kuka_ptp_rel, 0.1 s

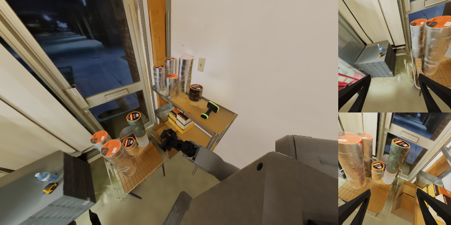R joints 30 -14 0 133 4 -35 1, 442 -243 41, 93 2 -37, 12 -96 26, 89. L joints -30 15 0 -133 -4 35 0, 444 249 37, 93 0 -38, -11 -95 -28, 90. Torso joints -135. Base. Head -51 43. Camera 180 -6 601, 46 -56 -69, -77 -63 -1

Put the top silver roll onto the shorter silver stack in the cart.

R: GRIP(89.2)
L: GRIP(89.3)
SET_base({forward 2.4, left 2.6, turn_left 0.60})
